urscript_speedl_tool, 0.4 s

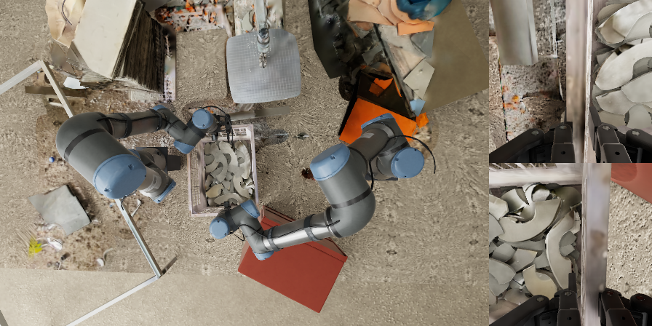R -161 1163 -243, 0 100 -1, 6 0 -100, 17. L -232 1193 175, 0 100 1, 5 1 -100, 17. Camera 1437, -7 100 0, 100 7 0

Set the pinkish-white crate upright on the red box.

speedl(in_tool([0.000, 0.000, -0.005, 0.00, -0.01, 0.00]), a=5) # right
rq_move(255) # right
speedl(in_tool([-0.001, 0.001, -0.004, 0.00, 0.00, 0.00]), a=5) # left
rq_move(255) # left
